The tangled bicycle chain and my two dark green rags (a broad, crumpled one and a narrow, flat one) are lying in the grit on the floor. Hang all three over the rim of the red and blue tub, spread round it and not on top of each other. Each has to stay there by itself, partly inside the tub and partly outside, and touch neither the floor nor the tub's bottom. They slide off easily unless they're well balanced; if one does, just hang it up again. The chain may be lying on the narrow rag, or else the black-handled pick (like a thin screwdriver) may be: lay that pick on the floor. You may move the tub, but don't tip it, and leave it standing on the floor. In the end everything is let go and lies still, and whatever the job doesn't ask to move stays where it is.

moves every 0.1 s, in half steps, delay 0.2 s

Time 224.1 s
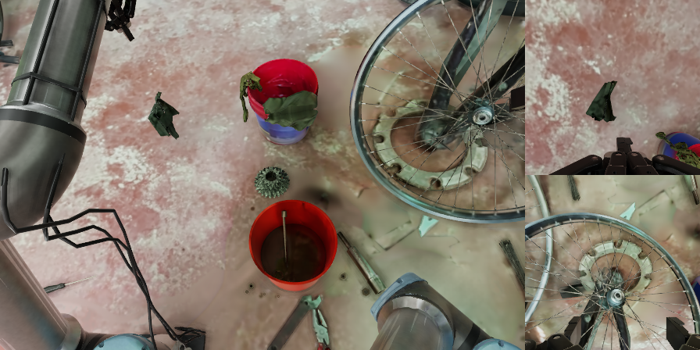C560 R603618344503588548400501505087 L417631419510599502577491563000

hold
hold
hold
hold
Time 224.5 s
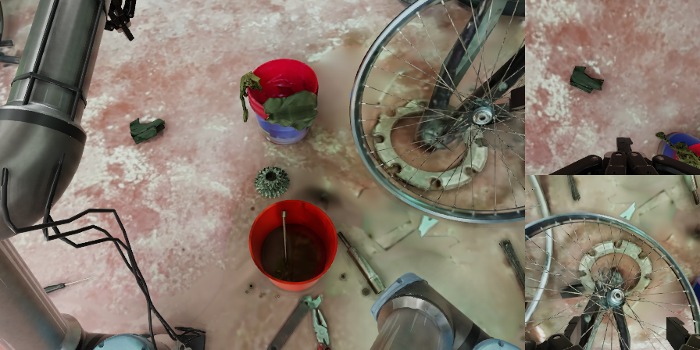C560 R603618344503588548400501505087 L417631419510599502577491563000

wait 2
L536502522504510498500
L629506569510534493500
L767514624519568487500
L750514615517562487500
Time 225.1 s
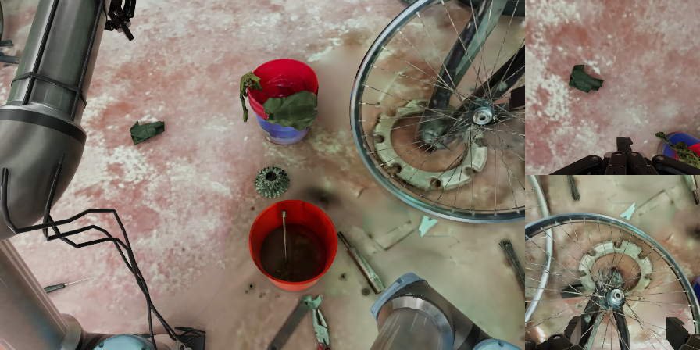C560 R603618344503588548400501505087 L418631420510599502578490562000

L702512589513550491500
L785520593517568487500
L725518567513552489500
L834528572519576485500
